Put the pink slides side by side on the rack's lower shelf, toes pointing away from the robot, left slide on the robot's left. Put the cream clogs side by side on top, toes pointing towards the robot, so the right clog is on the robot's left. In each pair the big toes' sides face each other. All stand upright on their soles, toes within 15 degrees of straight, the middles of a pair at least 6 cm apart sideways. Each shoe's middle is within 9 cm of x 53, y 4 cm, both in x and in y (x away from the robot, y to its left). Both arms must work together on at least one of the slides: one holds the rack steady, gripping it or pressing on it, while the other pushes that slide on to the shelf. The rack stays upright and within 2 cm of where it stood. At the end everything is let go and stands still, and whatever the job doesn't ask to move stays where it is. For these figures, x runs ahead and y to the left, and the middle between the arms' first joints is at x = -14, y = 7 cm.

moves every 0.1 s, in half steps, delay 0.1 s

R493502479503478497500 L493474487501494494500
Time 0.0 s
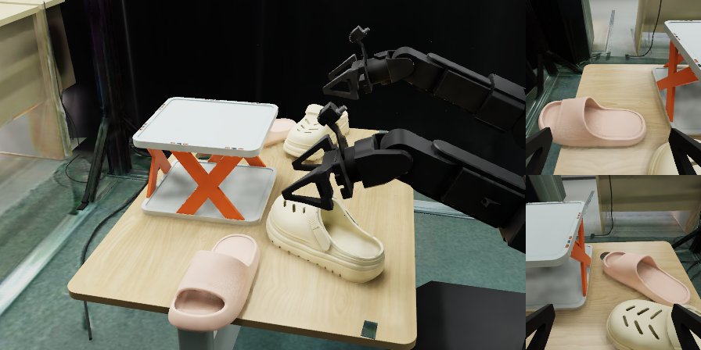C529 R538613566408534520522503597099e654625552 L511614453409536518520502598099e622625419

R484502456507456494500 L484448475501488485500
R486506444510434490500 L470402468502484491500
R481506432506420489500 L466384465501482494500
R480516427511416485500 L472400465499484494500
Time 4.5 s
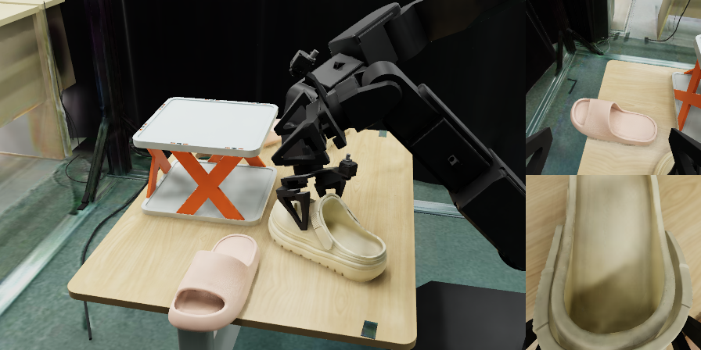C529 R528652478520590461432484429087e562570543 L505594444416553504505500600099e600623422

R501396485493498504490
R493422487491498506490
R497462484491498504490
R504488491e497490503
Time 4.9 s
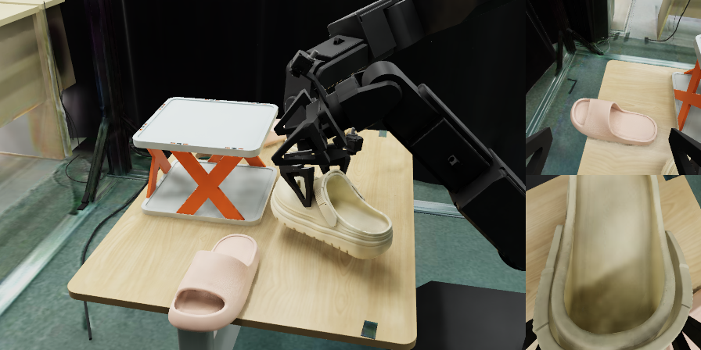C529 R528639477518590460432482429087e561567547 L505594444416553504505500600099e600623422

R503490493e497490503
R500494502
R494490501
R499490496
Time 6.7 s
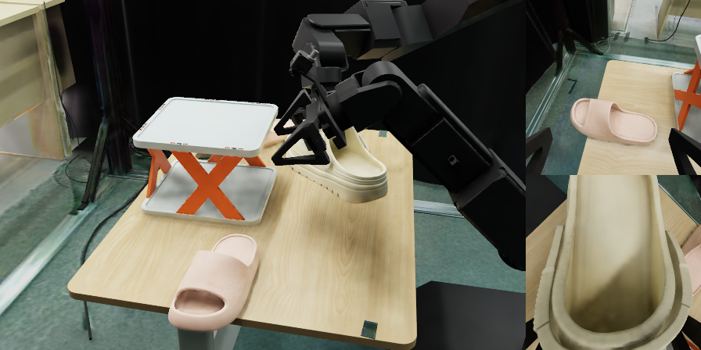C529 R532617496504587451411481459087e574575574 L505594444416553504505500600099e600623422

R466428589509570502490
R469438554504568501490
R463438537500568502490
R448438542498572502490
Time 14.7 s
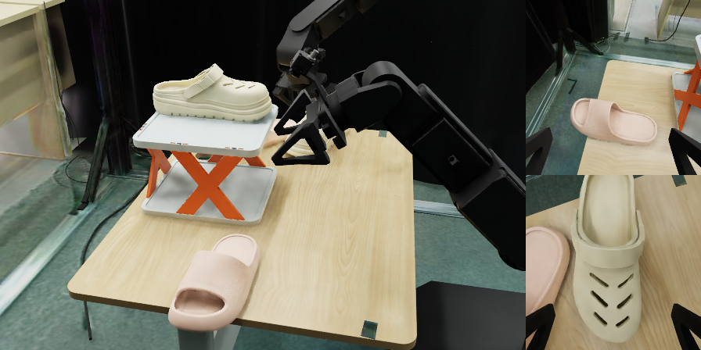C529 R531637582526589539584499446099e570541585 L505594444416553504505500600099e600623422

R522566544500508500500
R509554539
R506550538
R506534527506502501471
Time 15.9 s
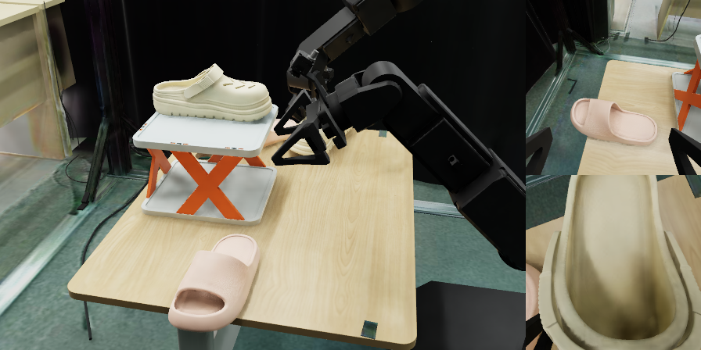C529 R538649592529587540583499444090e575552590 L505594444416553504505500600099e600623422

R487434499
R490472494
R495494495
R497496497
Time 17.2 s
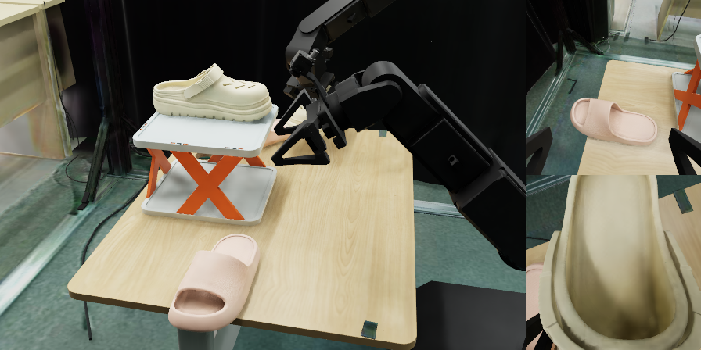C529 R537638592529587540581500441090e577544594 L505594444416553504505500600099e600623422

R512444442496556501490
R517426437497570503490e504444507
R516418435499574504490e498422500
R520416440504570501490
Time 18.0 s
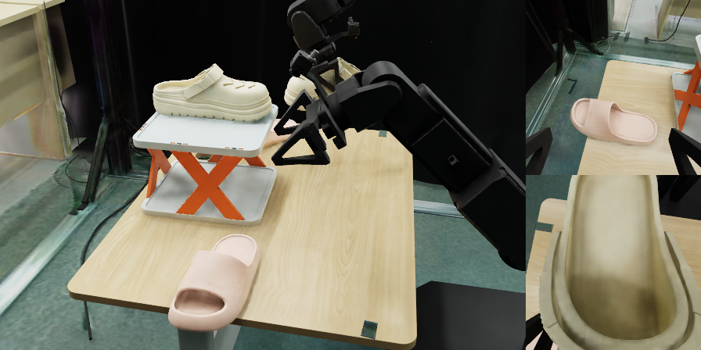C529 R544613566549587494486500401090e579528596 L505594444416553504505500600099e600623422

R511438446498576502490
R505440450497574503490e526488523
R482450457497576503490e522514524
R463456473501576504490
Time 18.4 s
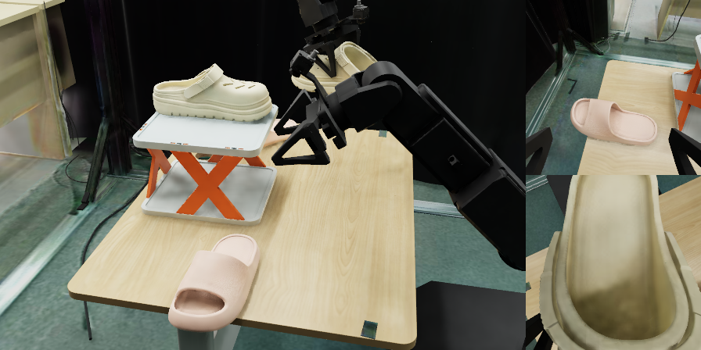C529 R546601555537587469434502425090e583525600 L505594444416553504505500600099e600623422

R434464459495582505490
R414480462495584503490e484446475
R391474460508600498490e468382448
R377464453514612497490e468378439
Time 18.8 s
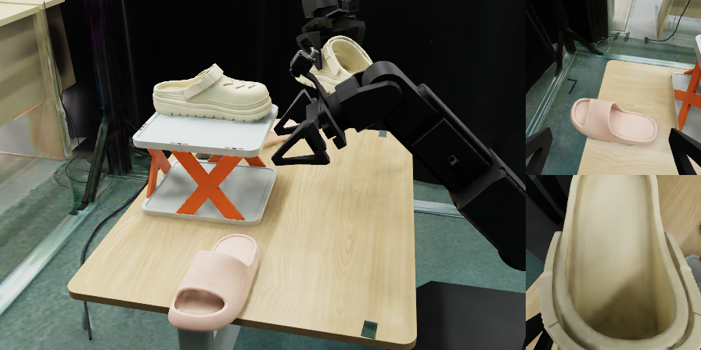C529 R539595543518584449407498463090e584527601 L505594444416553504505500600099e600623422

R388468437517612492490e472412445
R418482434516594490490e476454458
R455486414505572493490
R456484401501568496490
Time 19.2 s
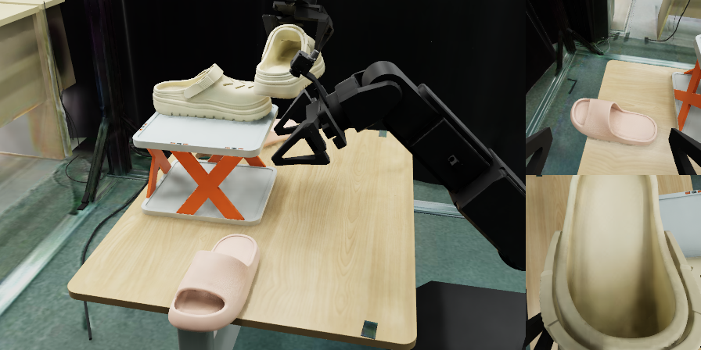C529 R514588531480587455409500541090e579512592 L505594444416553504505500600099e600623422

R450484400502568498490e452506439
R440476403500568502490e445514426
R429490417496570501490
R426516434500570498490
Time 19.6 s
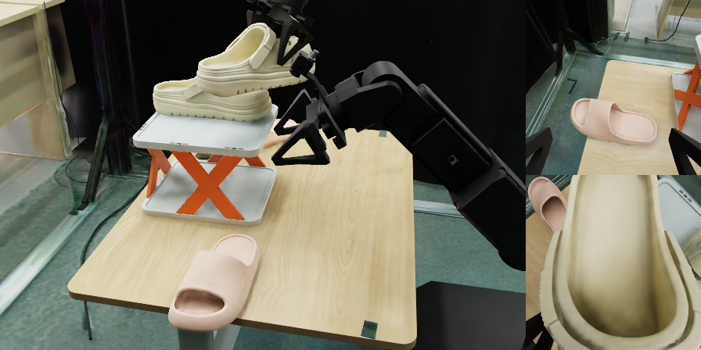C529 R501584516459587474446499584090e570513579 L505594444416553504505500600099e600623422

R402536466500576500490
R387542496498582502490
R385566527498578500490e456590391
R392582540498568500490e467600388
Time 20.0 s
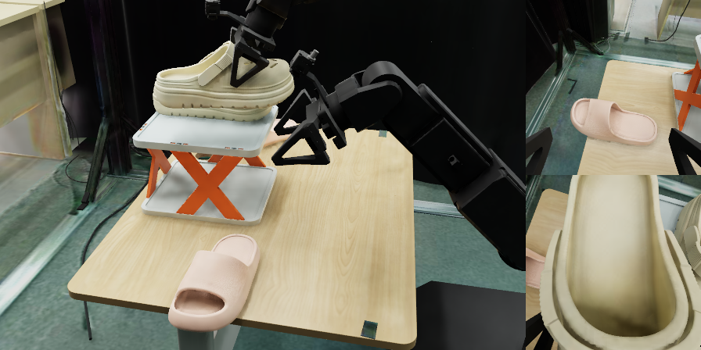C529 R484591509452588499495499600090e559522557 L505594444416553504505500600099e600623422

R428588544498548500490
R456578540500528500490
R479554527502514500490
R486532521502508502490
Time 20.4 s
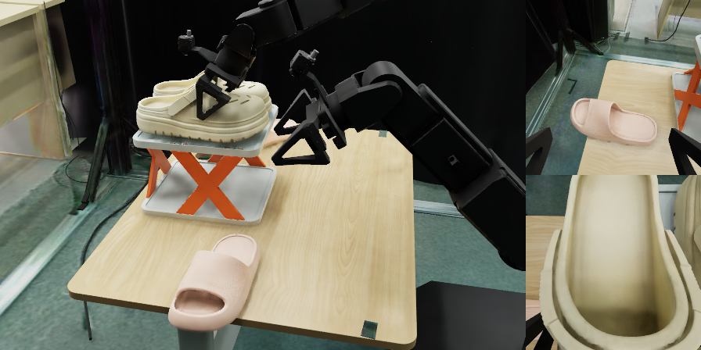C529 R473609513455589509521501598090e555538543 L505594444416553504505500600099e600623422

R492512508
R495504507
R499504504502502502514
R499504504502502502511
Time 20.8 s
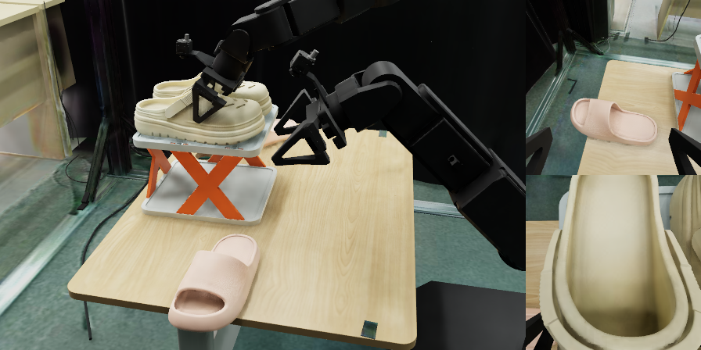C529 R471610514453588510522501597090e555539541 L505594444416553504505500600099e600623422

R498504502502500500510
hold
hold
hold
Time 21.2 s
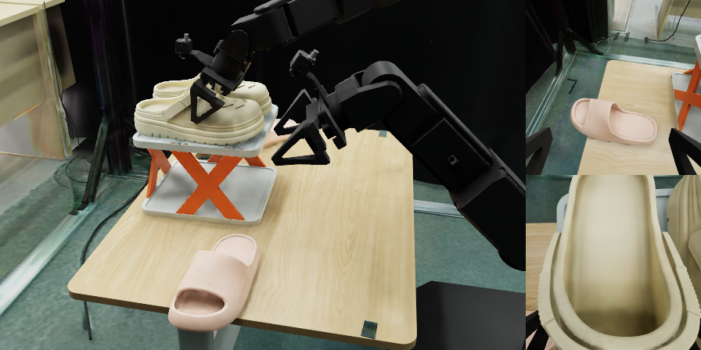C529 R471610515453588511523500597099e555540541 L505594444416553504505500600099e600623422

hold
hold
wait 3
R518468496 L500500500500500500460
R533436493 L498500500500500500460
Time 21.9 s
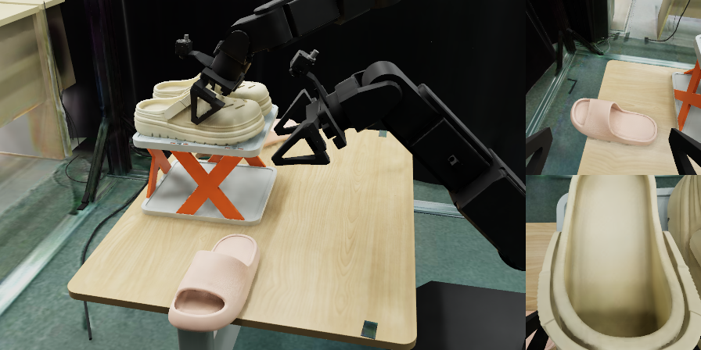C529 R471610515453588511523500597099e555540541 L505594444416553504505500600099e600623422

R548398477496494501500 L491532514501500494460
R554370484497496503500 L482564529499502488460
R573398486497488505500 L474600542500506480460
R588436489497482507500e522476591 L475618555501508475467
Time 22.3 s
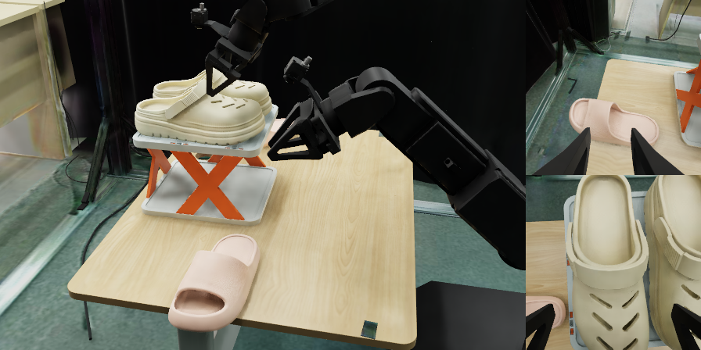C529 R480593514453587514526498597099e557529551 L503599446417555504505500600024e600623423

R620496505497470507500e533524622 L475622553499506476486
R641532516496462511500 L475622555499506476500
R653566526498452521500 L476620557499506476500
R653578524499444531500 L473616555499506478500
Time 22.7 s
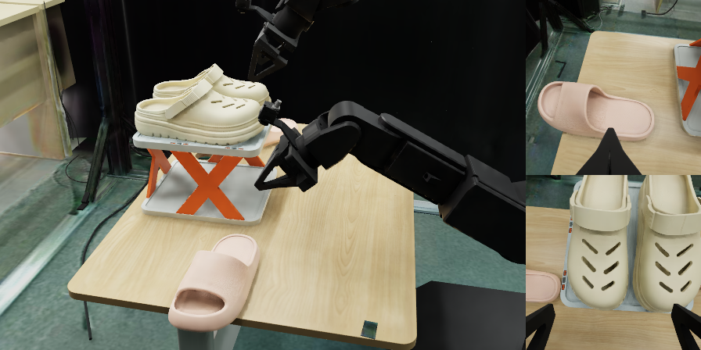C529 R499591518442581506509499600099e564532572 L498621454425566507509500600000e601624428

R657592525495442532500 L470594552498506482500
R656600529492444530500 L473578547499506484500
R628582531489458527500e606576602 L482544531500504490500
R605568532490470521500e597562579 L492516518e483494498
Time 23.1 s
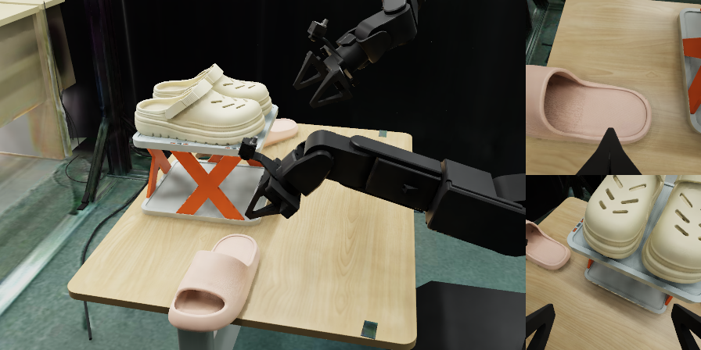C529 R524606522423560477471499596099e580548596 L494638462433574508512500599000e598623431

R559538518494486510500 L494498511e489496494
R527516511 L492492510
R503490497 L490492500
R501486496 L490492500
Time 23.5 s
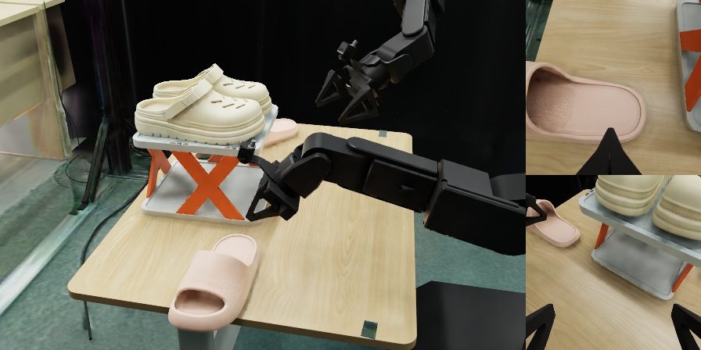C529 R535615526422555469462499593099e590556604 L494640464434575509513499599000e597623432

R501486494 L494496501
R500488498
R498492500
hold
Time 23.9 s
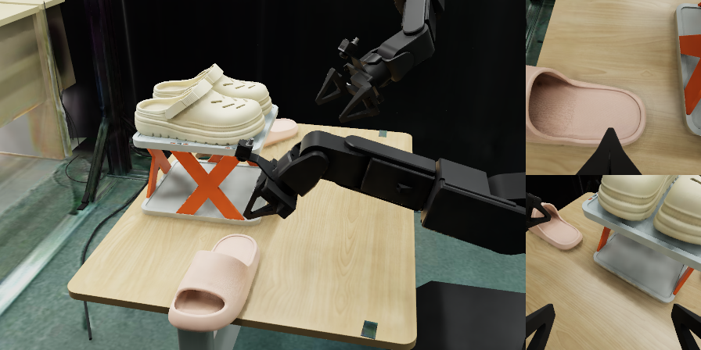C529 R535614526422554468461500592099e590555604 L493639464434575509513499599000e596623432

hold
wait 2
L484532500
L466564501
L469592501
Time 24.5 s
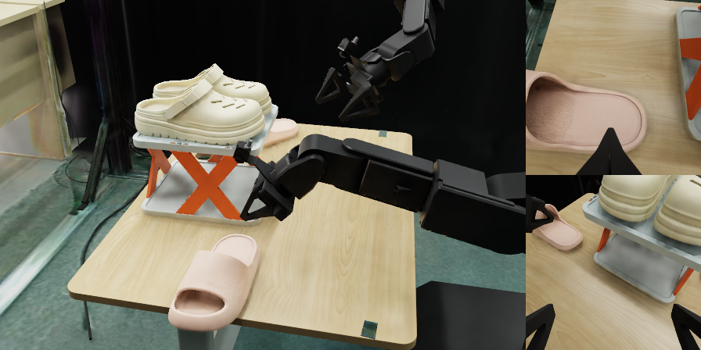C529 R535614525422554467461500592099e590555604 L491642464432573509513500599000e595622432

L477598499499500494500
L491586498499500494500
L502570498501498494500
L520536500
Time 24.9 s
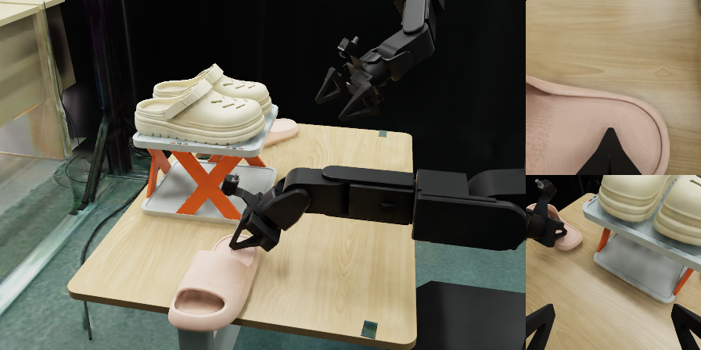C529 R535614525422554467461500592099e590555604 L486657465432573509514501599000e592621432

L548532502500500492500
L577530506500500492500
L597530505501500494500
L605528512501500494500e585524486
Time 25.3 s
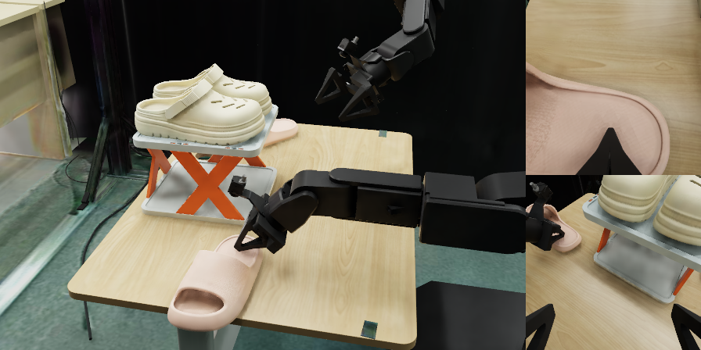C529 R535614525422554467461500592099e590555604 L491657464431572509513501599000e596623432

L607528520500500492500e583518486
L607528520500504492500
L605528514500502492500
L605528510500502492500
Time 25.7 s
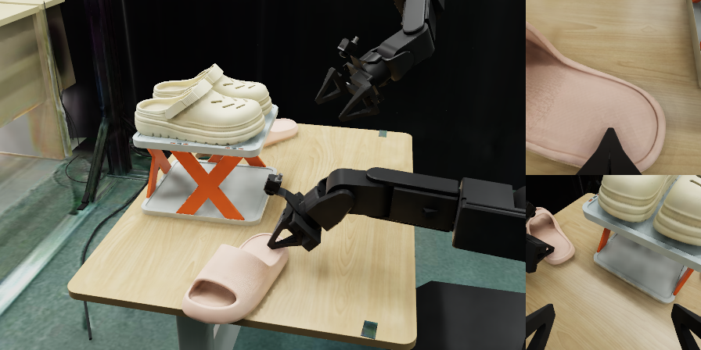C529 R535614525422554467461500592099e590555604 L506657466431572508512501599000e610626429

L606528516502502491500
L596528516502500491500
L585528516502500491500
L560504511500502492500e535498484
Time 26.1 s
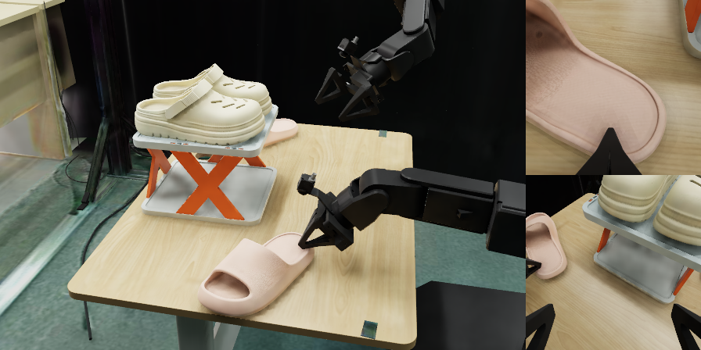C529 R535614525422554467461500592099e590555604 L520657466431571508512501599000e622627428

L540480504500502492500e514498479
R499518467498492500500 L515432495502508498500
R496534435498486502500 L497388484503508505500
R493558403498478502500 L479354478504512518500
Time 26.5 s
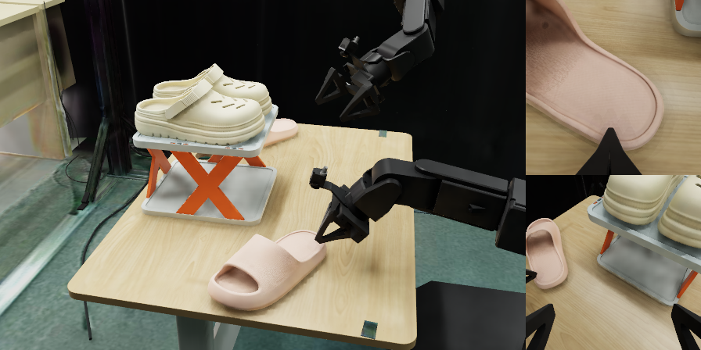C529 R534613522422552464459501591099e589556603 L526652467436577509515500599000e623626424

R496578388500474502500 L468346476506516519500
R493586395502476502500 L459342464507518523500
R489584396503476503500e466568421 L456342458506522525500
R486582399503476503500e474570420 L457350454506524525500
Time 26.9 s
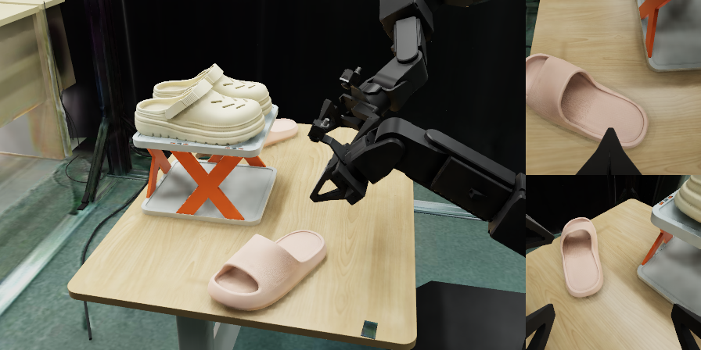C529 R533623499429548448441501581099e579565589 L522627463433571522530498595000e615623414

R488586400500480500500 L454352451508526527500
R480566418501484506500 L454360447508528527500
R483556432501486504500 L453368445508528525500
R492544471504494501500 L459392452507522521500
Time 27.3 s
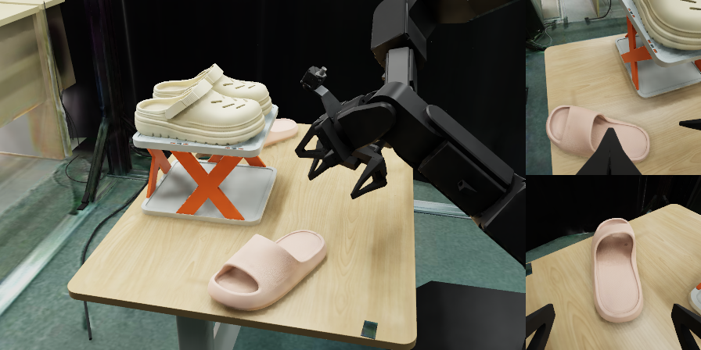C529 R532634478438544436429502570099e574575575 L514600456432559544552497585000e602615398

R496534499506500501500 L462416455506516517500
R501520506 L478466474503508505500e482470465
R502518508 L486490481e494486483
R504516507
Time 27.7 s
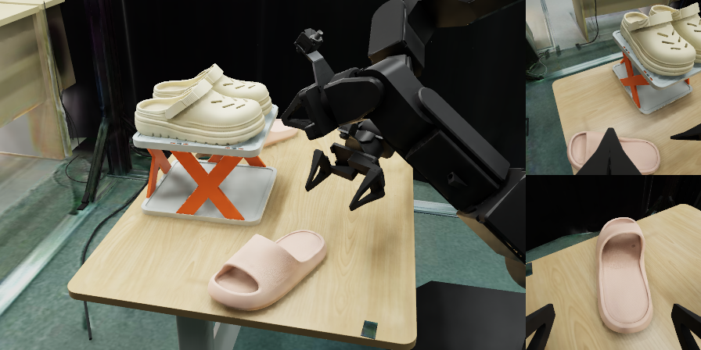C529 R531637475439545435428501569099e572576570 L508586449432550553561500579000e595607388

R503516505
R503514503
R501510504
R500504502
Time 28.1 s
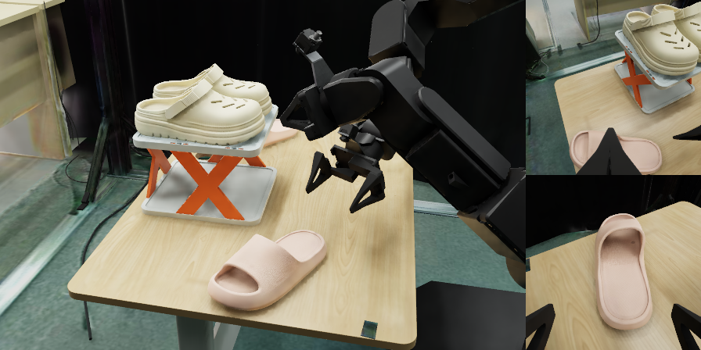C529 R531638476439545436428501569099e573577570 L508586449431551552561500579000e595606387

hold
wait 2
R490530502
R480562504500496500500
R466592501
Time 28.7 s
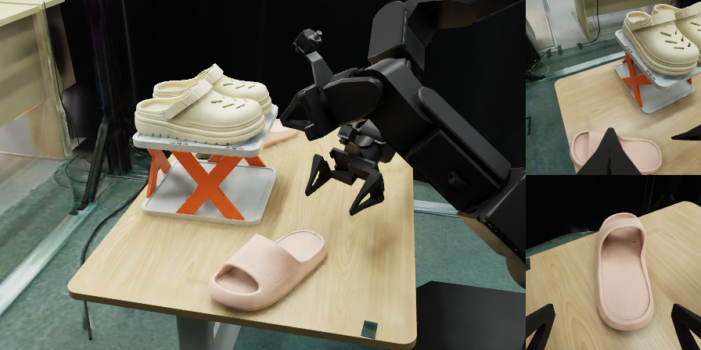C529 R530642476440545434427501568099e573578569 L508586449431551552561500579000e595606387

R452600494504498499500
R448578479
R444556477504504501500e498530433
R454534475e498522445
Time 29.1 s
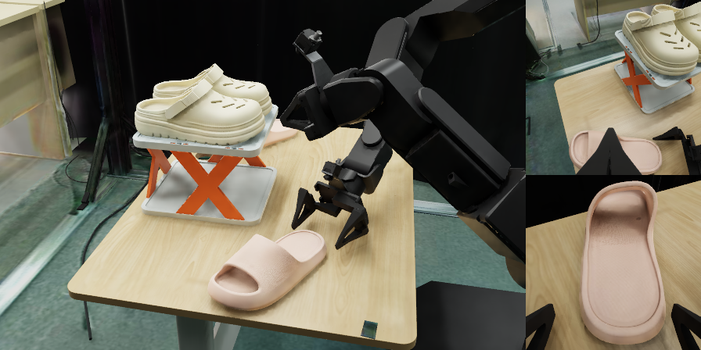C529 R524658473443546432424501565099e573584559 L508586449431551552561500579000e595607387

R458522474
R470506484500502502471
R482496494500502502471
R492496502500502500480
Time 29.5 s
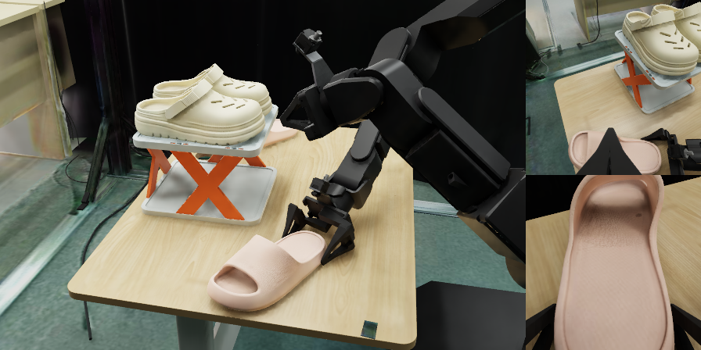C529 R519663469442546433424500565092e572587551 L508586449431551552561500579000e595607387

R492494502498502500480
R494494501498502500480
R498480509
R505466513
R515450513
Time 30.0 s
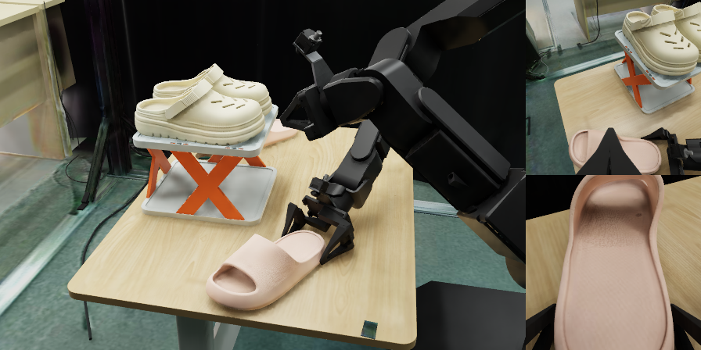C529 R519663469441547434425500566092e572587552 L508586449431551552561500579000e595607387

R511434512
R504442499495498503490
R503462487494496501490e501494516
R505482487e504504507
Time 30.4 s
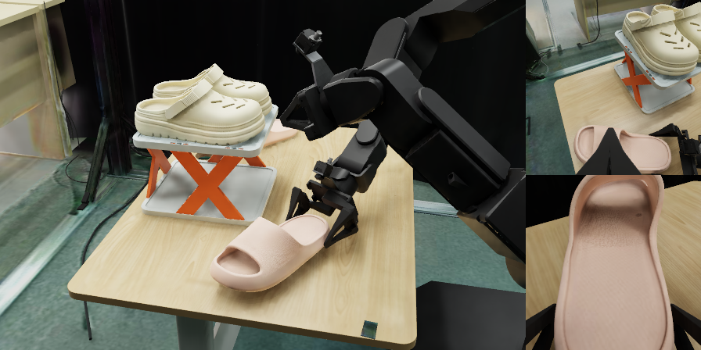C529 R521656473441548435425499567092e572584559 L508586449431551552561500579000e595607387

R500482492
R505490495
R505492495
R503494495
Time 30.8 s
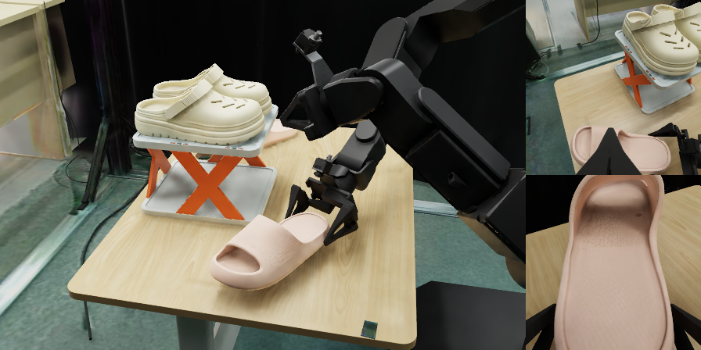C529 R520654472442547434425500566092e572584559 L508586449431551552561500579000e595607387

R500494498
R500496498
hold
hold
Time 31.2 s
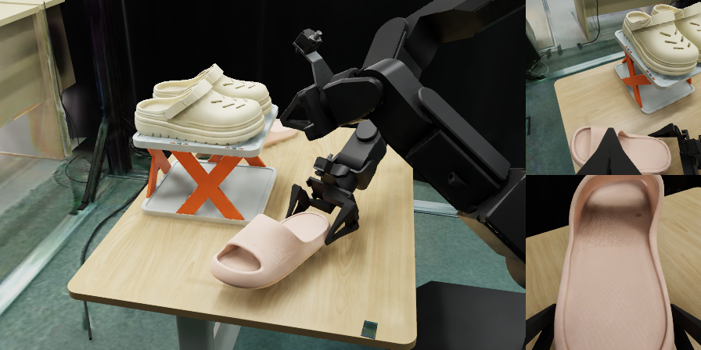C529 R521654471442546433425500566092e573585560 L508586449431551552561500579000e595607387

hold
R531500510500514500490
R562502519500530500490
R621508521495542495490
R651508514493550495490
R659502508490554494490
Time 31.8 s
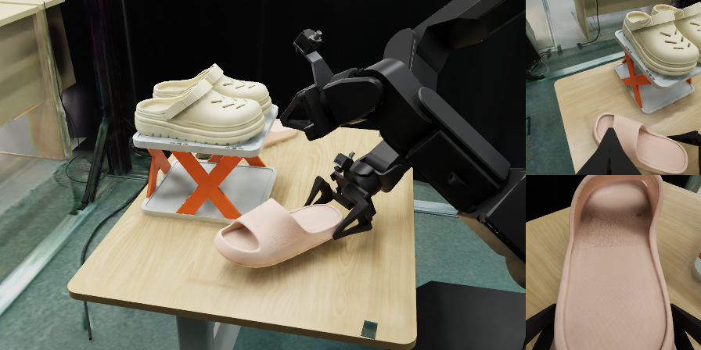C529 R531655481423546456448495586092e582594563 L508586449431551552561500579000e595607387

R647500515490560494490e625614462
R616498532491556496490e627596472
R595506543489552494490
R552502558494540499490
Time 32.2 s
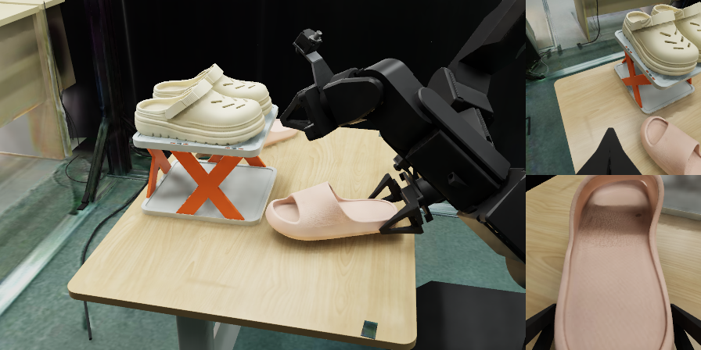C529 R558657490412546491489498599092e605613561 L508586449431551552561500579000e595607387

R513498571496532499490
R469498566498522500490
R445504555500514500490e507496521
R419504532502506500490e483490508
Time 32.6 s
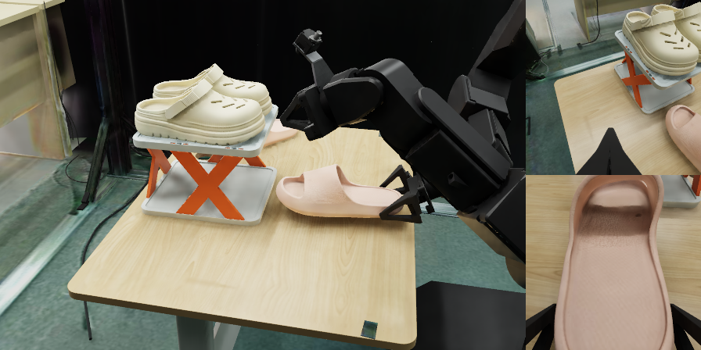C529 R561656502412546507509501600092e617618562 L508586449431551552561500579000e595607387

R402504528504504501490
R396504523
R397498516
R404500511
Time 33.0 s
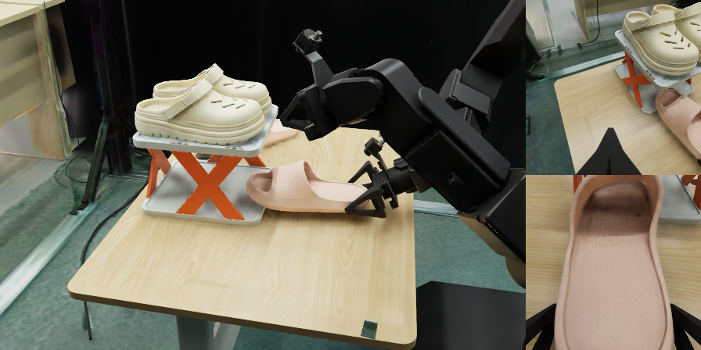C529 R542657508412546509511501599092e611615565 L508586449431551552561500579000e595607387

R406504512
R403504515e458486478
R401502516e460484476
R404504511
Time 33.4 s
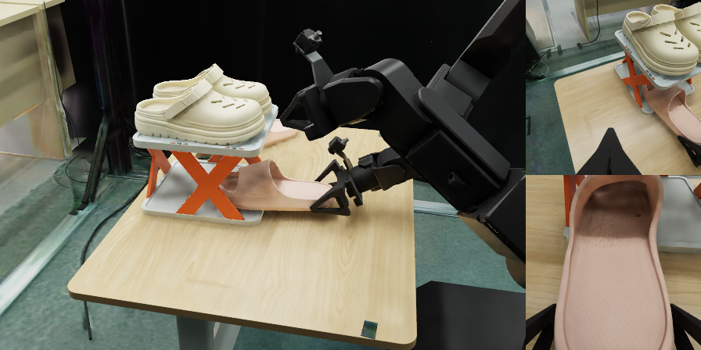C529 R524657510412547508510501600092e602611563 L508586449431551552561500579000e595607387

R401504505
R406504502
R414504500
R439514503
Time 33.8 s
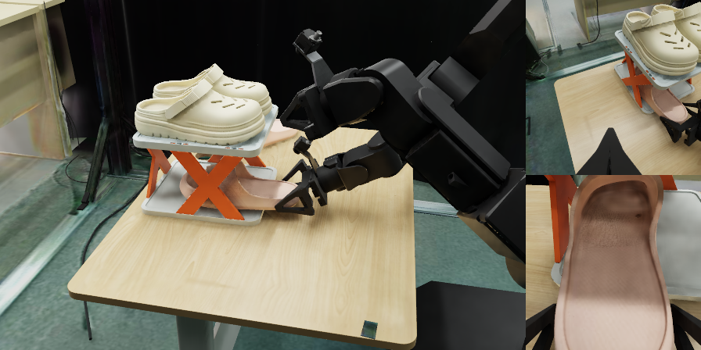C529 R507657511411546508510501600092e594607557 L508586449431551552561500579000e595607387

R455518502
R480518500
R490508500
R493500497500502498514
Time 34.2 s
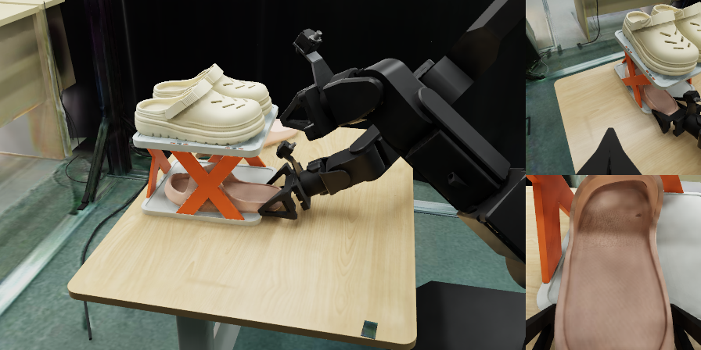C529 R500660511412546510511500599091e590605553 L508586449431551552561500579000e595607387

R495500497500502498510
R495500495500502500509
R497500495
R501504496
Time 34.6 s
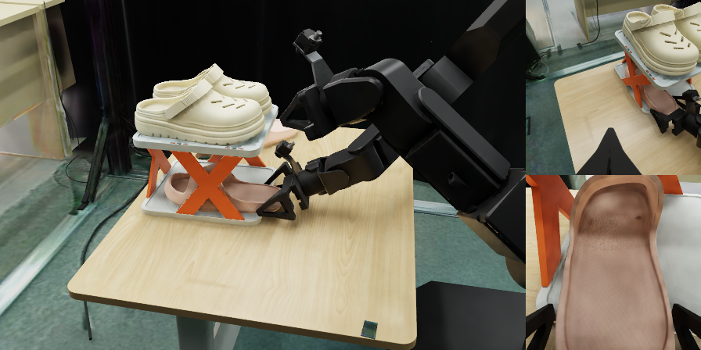C529 R499660511411545510511500599099e589605552 L508586449431551552561500579000e595607387

R500502500
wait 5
R534496495
R565492490
R599486474496492501500
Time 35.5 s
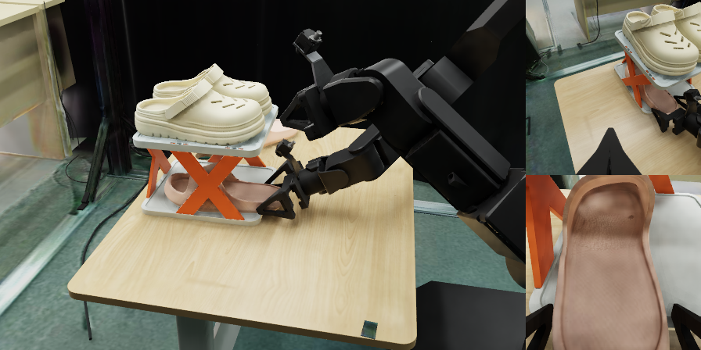C529 R501658512412545514515499599099e590606553 L508586449431551552561500579000e595607387

R622498479498492498500
R607488511498492498500
R583478535495490497500
R558466590499490496460
